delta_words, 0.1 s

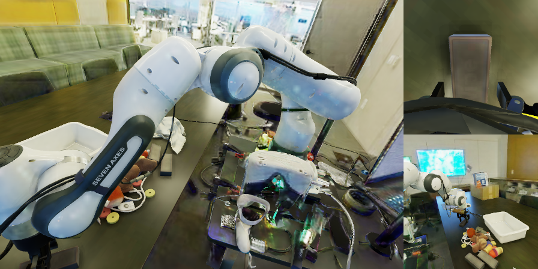R -311 592 258, 0 100 -1, -42 1 91, 73. Camera 622, 7 52 85, 99 -14 0

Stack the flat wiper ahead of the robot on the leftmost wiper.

R away 1 tipaway 0 open 3
